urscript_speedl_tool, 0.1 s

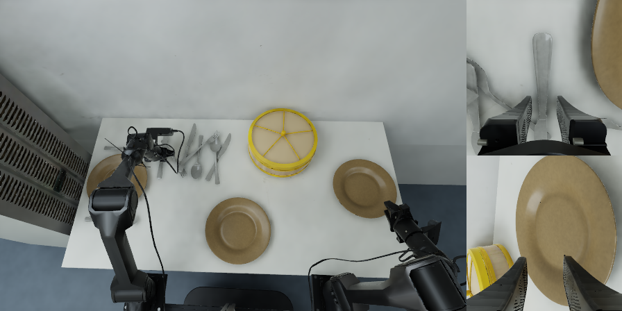R 490 888 229, -9 57 82, 22 81 -54, 28. L -305 968 455, 0 98 20, -100 0 1, 31. Camera 990, -2 90 43, 100 2 0

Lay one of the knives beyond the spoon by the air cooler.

speedl(in_tool([0.000, 0.000, 0.000, 0.00, 0.00, 0.00]), a=5) # right
rq_move(183) # right
speedl(in_tool([0.001, -0.002, 0.004, 0.00, 0.00, 0.00]), a=5) # left
rq_move(176) # left
